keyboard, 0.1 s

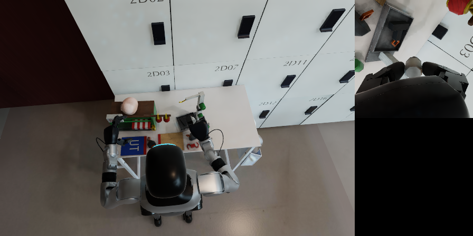R 56 954 476, -21 57 79, -61 -71 35, 25, tips -15 69 126, -16 102 124, -50 44 58. L -257 930 427, 72 48 51, -20 -55 81, 95, tips 19 29 122, 20 140 131, 46 41 54. Camera 1085, -2 89 46, 100 2 0

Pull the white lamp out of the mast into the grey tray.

R> a2 f2 w4 q1 l4 x25
